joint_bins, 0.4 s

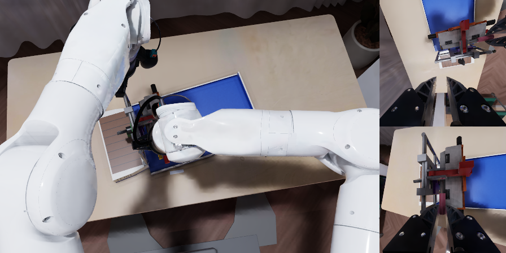R joints 2 -67 -9 -101 162 14 -63, 402 69 194, 22 28 -93, 16 -95 -25, 12. L joints -33 -92 67 -54 -63 21 -74, 543 146 291, 3 23 -97, -100 3 -3, 18. Camera 172 15 999, 31 -4 -95, -14 -99 0

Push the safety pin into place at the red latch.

127 128 130 129 128 128 127 0 127 127 130 128 126 128 128 56
